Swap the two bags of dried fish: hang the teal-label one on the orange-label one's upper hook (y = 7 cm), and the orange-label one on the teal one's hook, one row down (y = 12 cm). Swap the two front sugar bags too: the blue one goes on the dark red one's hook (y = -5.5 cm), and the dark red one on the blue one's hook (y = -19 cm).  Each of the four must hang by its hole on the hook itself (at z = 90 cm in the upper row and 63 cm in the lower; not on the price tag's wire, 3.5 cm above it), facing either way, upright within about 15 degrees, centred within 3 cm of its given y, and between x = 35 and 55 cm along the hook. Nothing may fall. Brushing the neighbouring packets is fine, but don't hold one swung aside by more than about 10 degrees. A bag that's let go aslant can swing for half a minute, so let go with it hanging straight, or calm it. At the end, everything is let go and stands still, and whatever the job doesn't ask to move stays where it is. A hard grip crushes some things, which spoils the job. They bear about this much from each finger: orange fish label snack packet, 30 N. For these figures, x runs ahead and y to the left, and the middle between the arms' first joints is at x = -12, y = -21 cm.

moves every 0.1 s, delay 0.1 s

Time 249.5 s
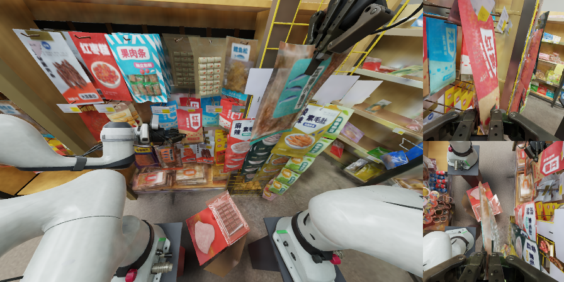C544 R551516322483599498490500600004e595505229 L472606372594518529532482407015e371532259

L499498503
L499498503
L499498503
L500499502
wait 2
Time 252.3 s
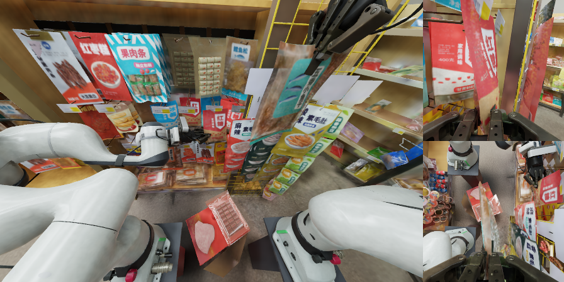C544 R551516322483599498490500600004e595505229 L505607376595511530532488406015e364561286

L504497498
L503497498
L502498499
hold
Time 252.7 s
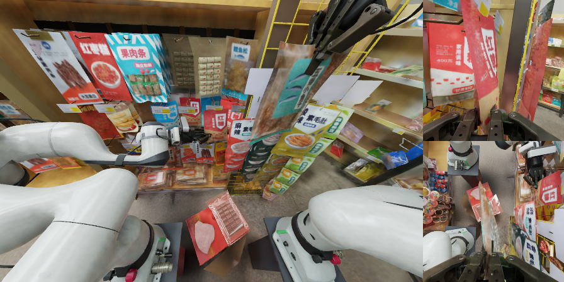C544 R551516322483599498490500600004e595505229 L506606375595511530531488406015e364561287

hold
hold
hold
hold
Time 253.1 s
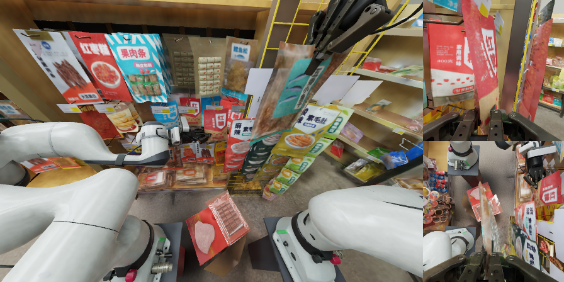C544 R551516322483599498490500600004e595505229 L506606376595511531532489406015e364562287

hold
hold
hold
hold
